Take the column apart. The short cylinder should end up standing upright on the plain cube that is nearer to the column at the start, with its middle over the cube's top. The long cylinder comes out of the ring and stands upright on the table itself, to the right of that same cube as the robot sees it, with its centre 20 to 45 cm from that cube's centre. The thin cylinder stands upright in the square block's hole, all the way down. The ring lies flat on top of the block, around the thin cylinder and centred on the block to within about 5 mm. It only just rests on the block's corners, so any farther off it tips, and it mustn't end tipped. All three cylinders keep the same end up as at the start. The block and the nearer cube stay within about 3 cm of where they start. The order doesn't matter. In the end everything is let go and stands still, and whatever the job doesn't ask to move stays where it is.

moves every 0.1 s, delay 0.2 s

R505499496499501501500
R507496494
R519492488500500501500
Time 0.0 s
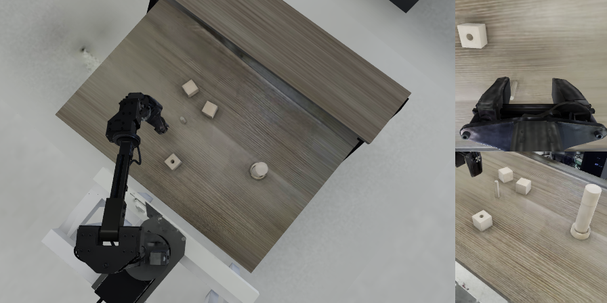C584 R461736295509599505427504569048

R528490483500501501500
R540484479500503502500
R548482476500504503500
R555480475501506502500
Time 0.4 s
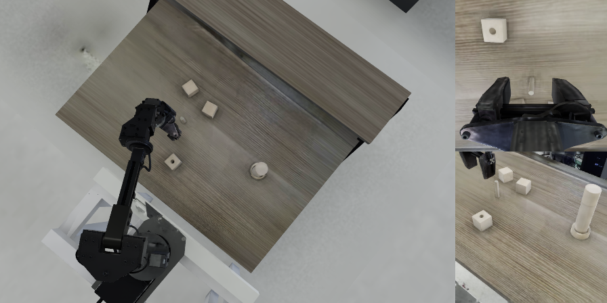C584 R470734291507600502428504569048

R556478475501506502500
R556480475500506503500
R557482476500507503500
R556484476500506502500
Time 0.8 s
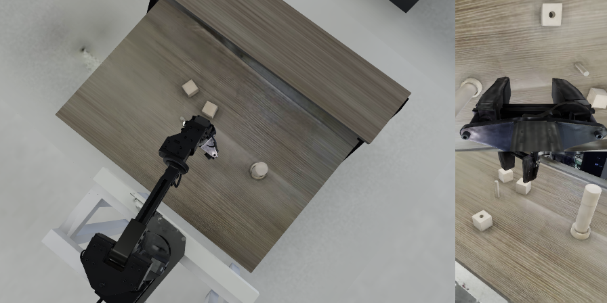C584 R492728279502600499433502574048

R555486477500505502500
R547493480501504501500
R539499485
R520508493
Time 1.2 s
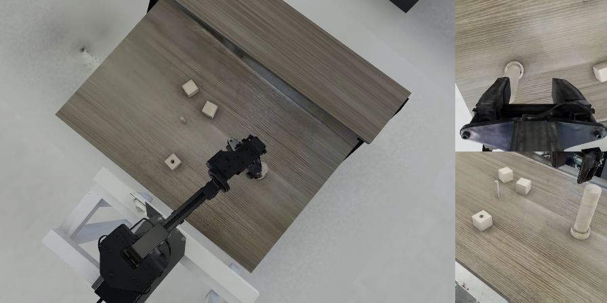C584 R514722269498600499439500579048

R507512500
R501508504
R499503504
R498501503
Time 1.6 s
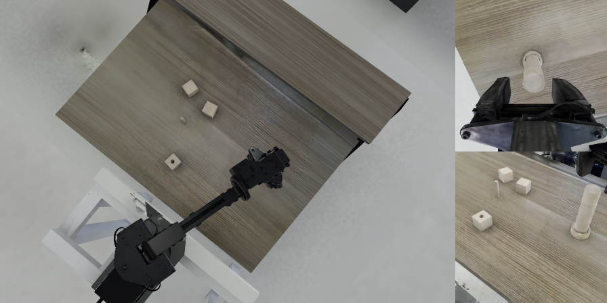C584 R522724265498600500441499581048

R498500504
R499499504
R498500504
R498500504
R498500504
R498500504
R499499504
R498500504
R498500504
R499499504
R495500506501499498500
R492501508502498498500
R493508506
R495515504500499500500
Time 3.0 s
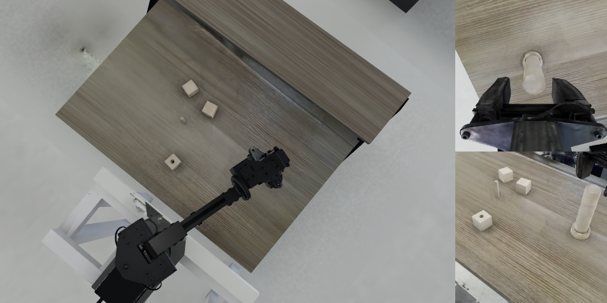C584 R522725265497600499441499581048

R497515504
R497514504
R497511504500498499494
R497508504500498499494
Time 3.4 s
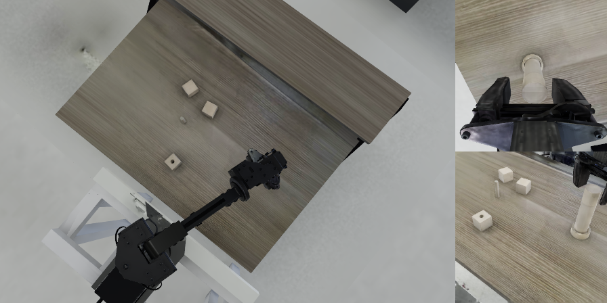C584 R522729265498600500442499582048

R497504505501498499473
R497502504501498499476
R497501505500498499486
R497501504500498499491
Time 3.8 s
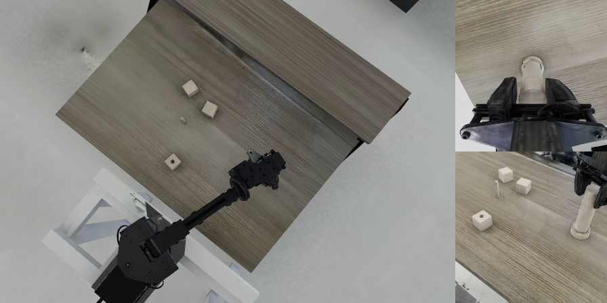C584 R521732265498600500442499582031

R497501504500498499491
R497500504500498499491
R498500504
R498500505
R497501504
R497501504
R497501504
R497501504
R497501504
R498500505
R498500503
R499501502
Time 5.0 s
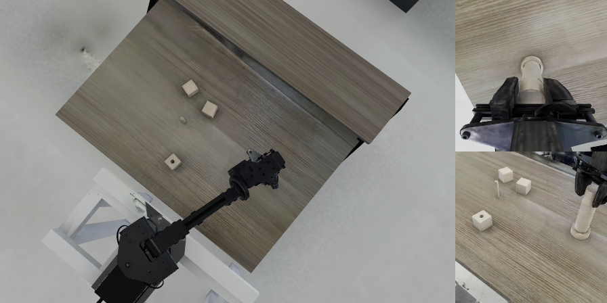C584 R521732265498600500442499581029

R499501502
R499500502
R498500502
R498501502
R498501502
R498500502
R499500502
R499500502
R498500502
R498493502
R498485502
R492482511500496499490
R486483520500494498490
R477494535501488497490
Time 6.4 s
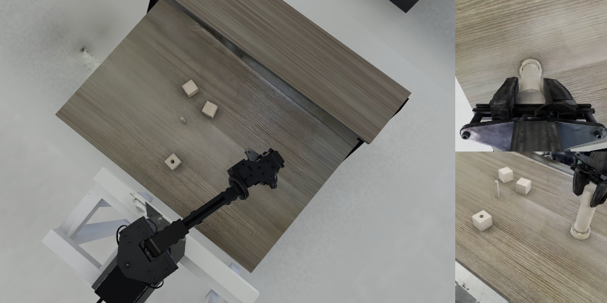C584 R520731266496600499441499581028

R471505546502483497490
R466513550501478498490
R465515551500476498490
R465518550500477499490
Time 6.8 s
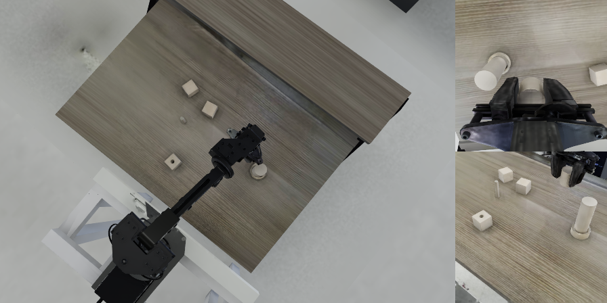C584 R510731279498600500428499569028

R465518549501478499490
R471518541501484499490
R476518534501489499490
R486517520501493499490
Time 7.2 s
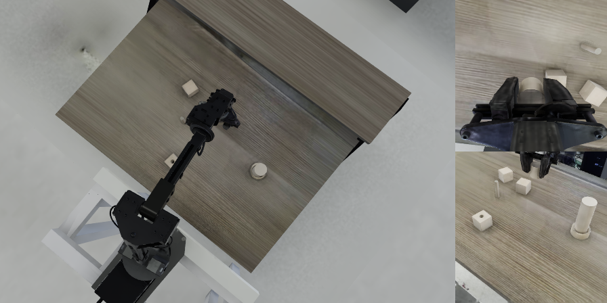C584 R497739298498600498411499546028

R493516509500495499490
R498511503
R499508502
R499503502
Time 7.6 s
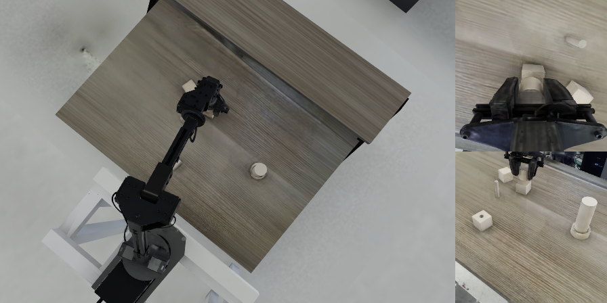C584 R492745305499600499408499539028

hold
hold
hold
hold
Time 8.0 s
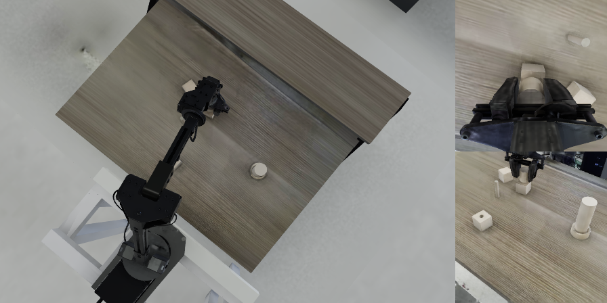C584 R492746305499600499408499539028

hold
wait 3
R500502500
R500505500
R500504500500500500520
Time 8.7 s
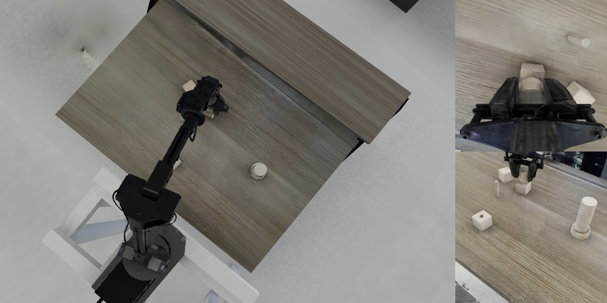C584 R492747306500600500407500538028

R500502500500500500520
R500501500500499500514
hold
hold
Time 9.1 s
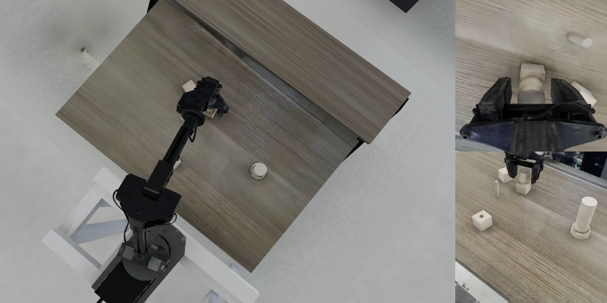C584 R492747306500600500407500538046

hold
R501493499
R501485499500501500500
R505474496500504500500
R510466493500506500500
R520463480502511499500
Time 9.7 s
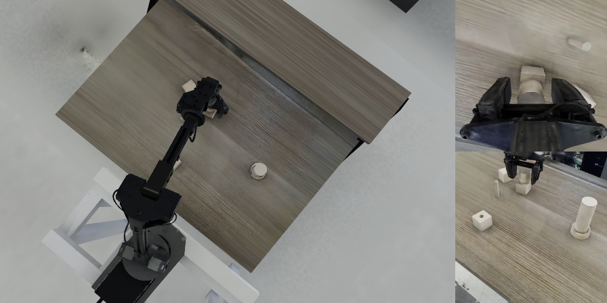C584 R492747304499600497407500537047

R526467466501515500500
R534472454500520500500
R536478450500523501500
R535480449500523501500
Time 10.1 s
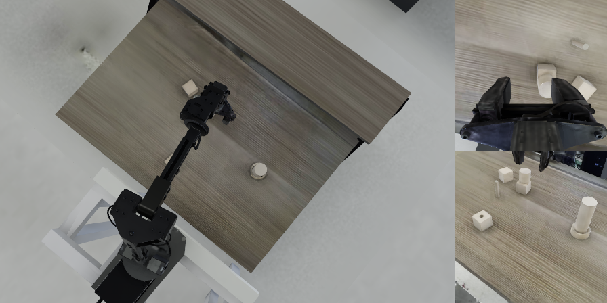C584 R498734297499600499412500548047

R536481448500523500500
R534485450500520500500
R533488451500517501500
R524505466500511501500
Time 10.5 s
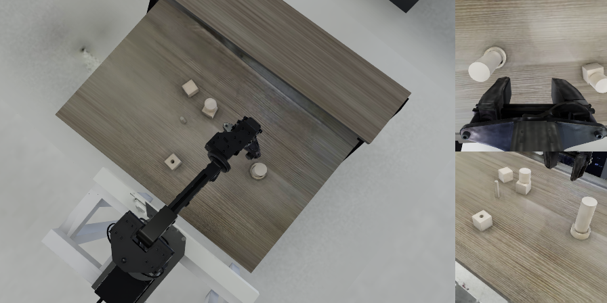C584 R512727278499600499429500571047

R515520481501507500500
R506521494
R500514499
R499508500
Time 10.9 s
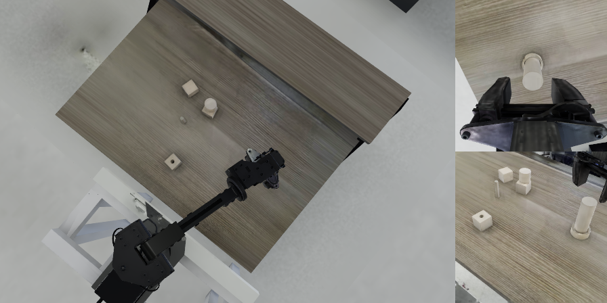C584 R521729265500600500441500580047

R500503499
hold
hold
R501501504
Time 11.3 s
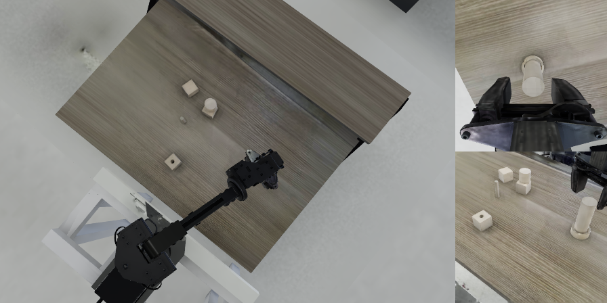C584 R521731265500600500441500580047

R502501508501501500500
R501508507
R500514504
R499515502500500501500
R498516501
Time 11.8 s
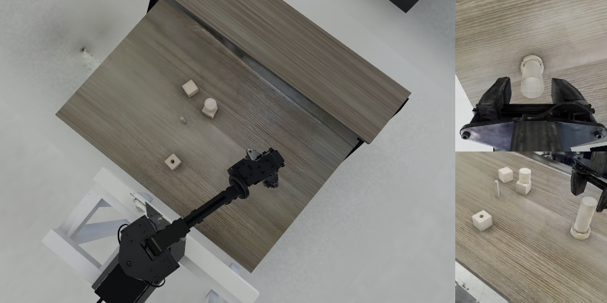C584 R522734266500600500440500580047

R499513501500500501495
R499509501500500500495
R498505501500500501473
R498502501500500501476
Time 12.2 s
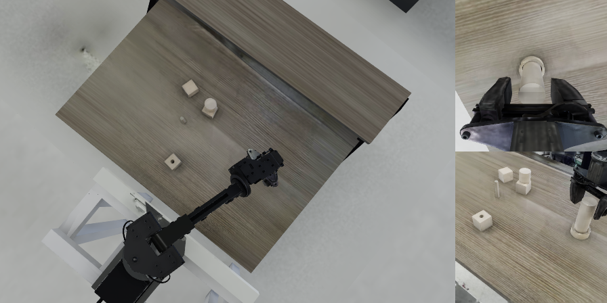C584 R522739266500600500440500580044

R499501501500500500486
R499501501500500500491
R499501500500501501491
R499501500500501501491
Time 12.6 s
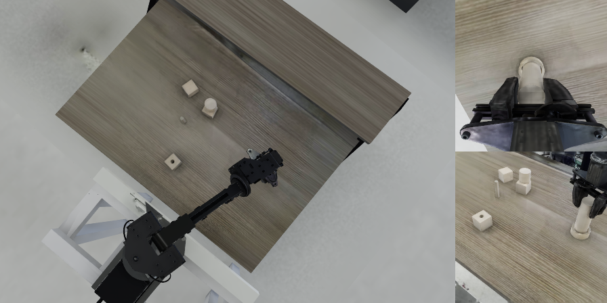C584 R522740267500600500440500580028

hold
R501492501
R503483501500501500490
R509478495499503500490
R519473492500504499490
R536482488500508499490
R553493483500513499490
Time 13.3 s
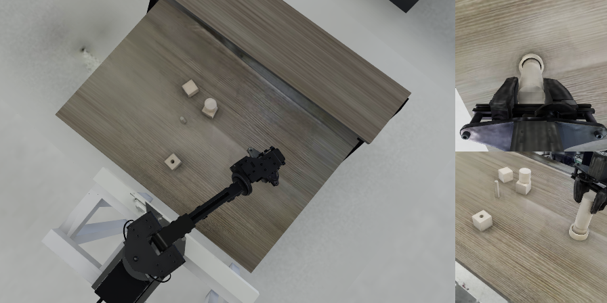C584 R523736267498600498440500580028

R552507482500513500490
R543514484499511501490
R523516491500507500490
R510517496500504499490
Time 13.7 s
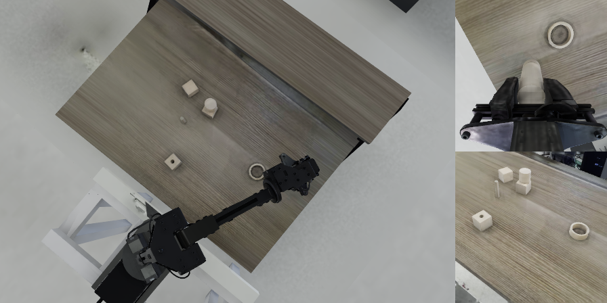C584 R540734262499600499452500588028

R503513498
R501509499
R500505499
hold
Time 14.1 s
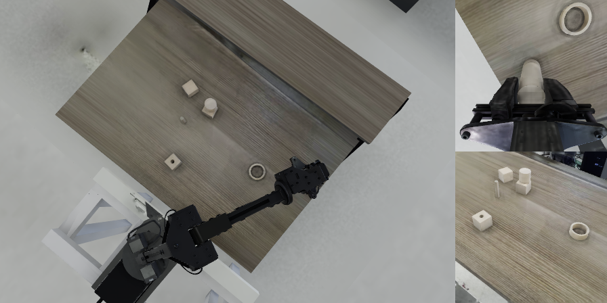C584 R545739261500600500455500589028

R501501498
R500501498
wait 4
R500501499500501500520
R500502499500500500520
R500501499500500500514
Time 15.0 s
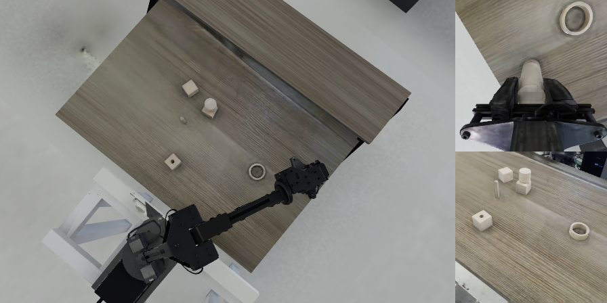C584 R545740261500600500456500590031

hold
hold
hold
R501491499
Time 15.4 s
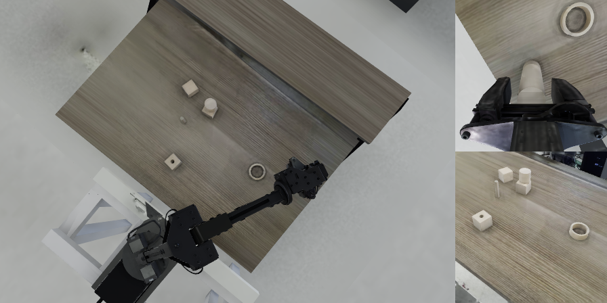C584 R544740261500600499456500590047

R501483499
R496473504500497500500
R492466509500494500500
R474470519501490498483
R458481526502486497483
R445492532501481499489
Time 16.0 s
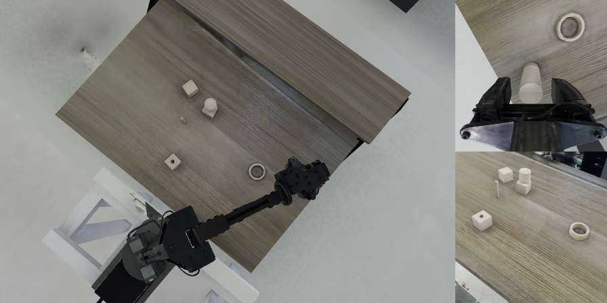C584 R542733260498600498454500589044

R441498533500478500500
R442500531500476500500
R442500531501475500500
R442500531501475500500
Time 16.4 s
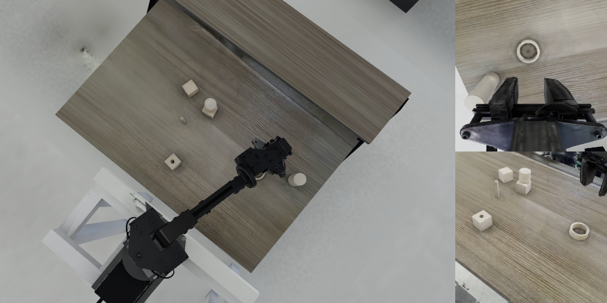C584 R522730272499600499434501575030

R442501532501475500500
R441503532500476500500
R441505531500478500500
R443506531501481500500
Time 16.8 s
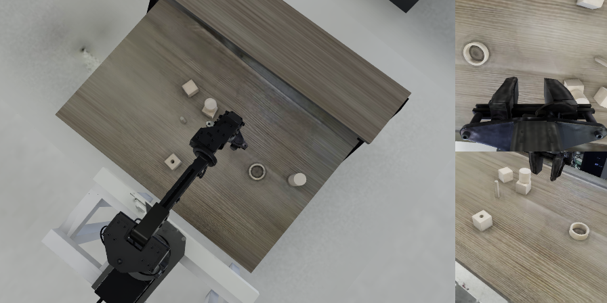C584 R500731285500600499413500550030

R446507530501484500500
R462516520500489500500
R477528510499493500500
R491523504499497500500
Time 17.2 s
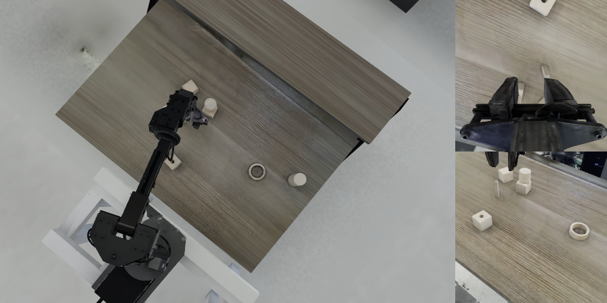C584 R478734296500600499404500526030

R496517500
R499508500
R500502500
hold
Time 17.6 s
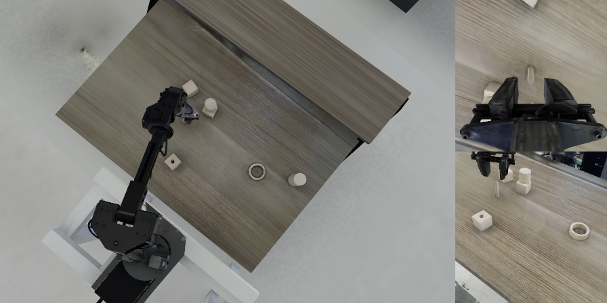C584 R475742298500600500403500523030

hold
R501503500
R504507500
R502513500
R499517499500499501500
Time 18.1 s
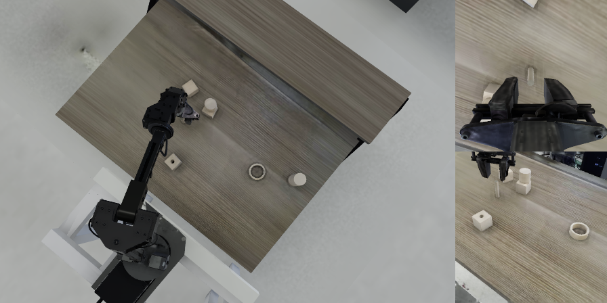C584 R475742299500600500403500523030

R498514499500499501494
R499509499499499501494
R499504500500499501472
R499502500500499500475
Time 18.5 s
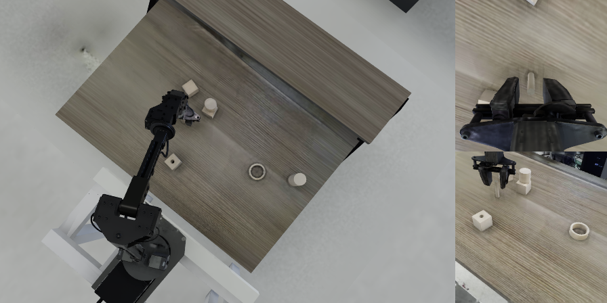C584 R475748299500600500402500522026

R499501500500499500488
R499500500500500501493
R499500500500500501493
R499501500500500500493
